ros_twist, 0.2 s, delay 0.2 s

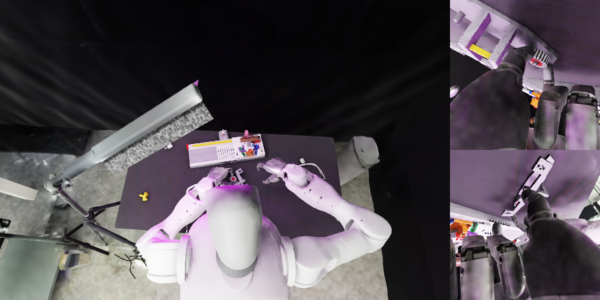R 389 -151 123, -4 26 -96, -94 -33 -6, 57, tips -51 -63 200, -49 -132 201, -26 -79 97, -5 -80 91, 14 -85 82. L 400 4 17, 1 -51 -86, 100 5 -2, 27, tips -42 84 192, -43 123 194, -22 83 95, -3 85 90, 15 90 78. Camera 7 29 1301, 40 1 -91, 1 -100 -1

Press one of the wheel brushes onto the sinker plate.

right_twist: {linear: {x: 0.000, y: 0.000, z: 0.000}, angular: {x: 0.00, y: 0.00, z: 0.00}}
right_gripper: {position: 0.059}
right_thumb: {thumb_x: 0.000, thumb_y: 0.000, thumb_z: 0.000}
right_index: {index_x: 0.000, index_y: 0.000, index_z: 0.000}
right_middle: {middle_x: 0.000, middle_y: 0.000, middle_z: 0.000}
right_ring: {ring_x: 0.000, ring_y: 0.000, ring_z: 0.000}
right_little: {little_x: 0.000, little_y: 0.000, little_z: 0.000}
left_twist: {linear: {x: -0.006, y: 0.005, z: -0.005}, angular: {x: 0.00, y: 0.00, z: 0.00}}
left_gripper: {position: 0.048}
left_thumb: {thumb_x: -0.021, thumb_y: -0.045, thumb_z: 0.012}
left_index: {index_x: -0.016, index_y: 0.043, index_z: 0.007}
left_middle: {middle_x: 0.000, middle_y: 0.000, middle_z: 0.000}
left_ring: {ring_x: 0.000, ring_y: 0.000, ring_z: 0.000}
left_little: {little_x: 0.000, little_y: 0.000, little_z: 0.000}
